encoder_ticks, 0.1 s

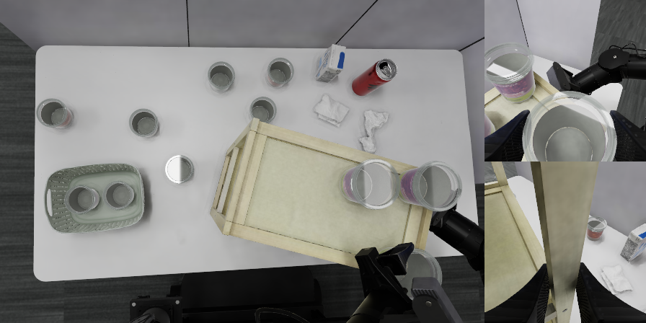R joints -1 69 -43 75 42 -96, 321 -168 274, 63 65 -42, 72 -69 0, 21. L joints -68 93 -126 5 68 1, 192 -86 497, 37 -76 -53, -90 -44 0, 64. Camera 307 189 935, 8 -11 -99, -2 -99 11
2038,2833,1553,2902,2529,953,21,1276,3112,618,2106,2822,2064,64

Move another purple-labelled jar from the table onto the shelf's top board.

2038,2833,1553,2902,2529,953,16,1272,3130,631,2118,2792,2054,53
